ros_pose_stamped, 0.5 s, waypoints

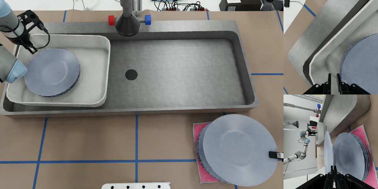R 213 -474 147, 20 91 -37, -8 -36 -93, 4. L 690 471 85, 17 18 -97, -69 -69 -24, 18. Camera 193 -13 801, 35 -2 -94, -2 -100 2
right_pose: {position: {x: 0.2128, y: -0.4741, z: 0.1474}, orientation: {x: -0.823, y: 0.090, z: -0.060, w: 0.558}}
right_gripper: {position: 0.0041}
left_pose: {position: {x: 0.6904, y: 0.4710, z: 0.0845}, orientation: {x: -0.917, y: 0.379, z: -0.043, w: 0.114}}
left_gripper: {position: 0.0183}

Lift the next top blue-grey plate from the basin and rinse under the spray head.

right_pose: {position: {x: 0.2128, y: -0.4741, z: 0.1474}, orientation: {x: -0.823, y: 0.090, z: -0.061, w: 0.558}}
right_gripper: {position: 0.0001}
left_pose: {position: {x: 0.6930, y: 0.4737, z: 0.0631}, orientation: {x: -0.917, y: 0.378, z: -0.047, w: 0.115}}
left_gripper: {position: 0.0001}
